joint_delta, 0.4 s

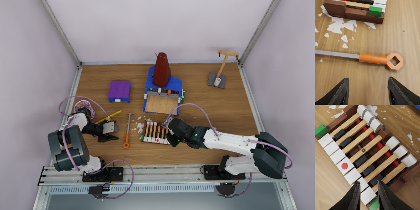R joints 59 76 39 -17 6 15, 181 -32 87, 38 45 -81, 69 -72 -8, 19. L joints 18 85 40 -59 44 110, 195 246 64, 5 -71 -70, -100 -7 0, 43. Camera -146 26 968, 50 0 -87, -1 -100 -1

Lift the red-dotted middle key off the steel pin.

R548650662384671778499 L497497501493499504501
